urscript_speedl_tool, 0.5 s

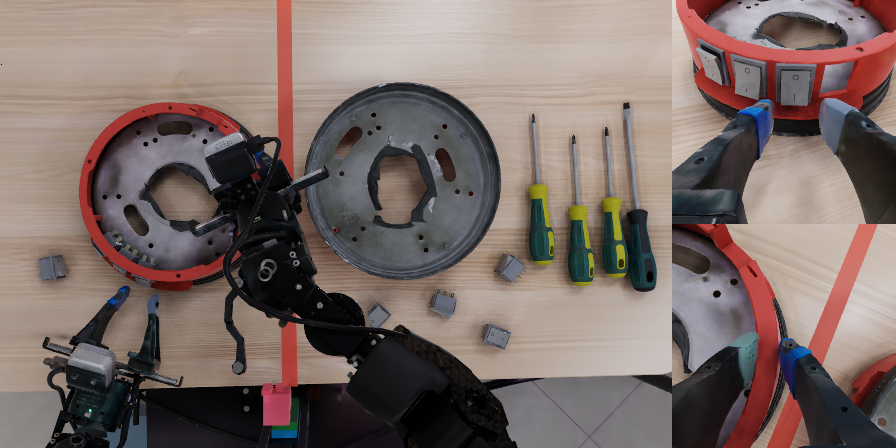R -78 738 79, -22 73 64, 91 -8 40, 13. L -213 751 -88, 27 29 92, 96 -2 -28, 29. Camera 808, 4 100 0, 100 -4 0

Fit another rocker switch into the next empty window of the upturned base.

speedl(in_tool([0.000, 0.000, 0.000, -0.01, 0.00, 0.00]), a=5) # right
rq_move(255) # right
speedl(in_tool([0.009, -0.037, 0.011, -0.32, 0.02, 0.11]), a=5) # left
rq_move(179) # left
